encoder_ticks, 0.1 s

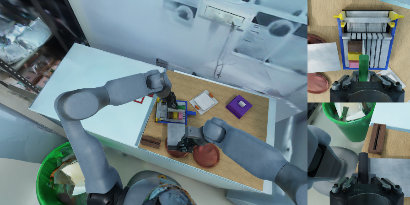R joints -93 -66 65 118 86 -13 -45, 290 -15 146, -21 34 -92, 95 27 -12, 24. L joints 104 63 -63 -93 87 -23 -41, 512 55 157, 9 -45 -89, 97 23 -2, 22. Camera 104 57 1068, 39 14 -91, 33 -95 0
989,1292,2784,3389,3029,1896,1533,24,3227,2766,1334,993,3034,1783,1581,22

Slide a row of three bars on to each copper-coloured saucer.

982,1284,2790,3383,3039,1891,1553,0,3227,2766,1334,993,3034,1783,1581,0
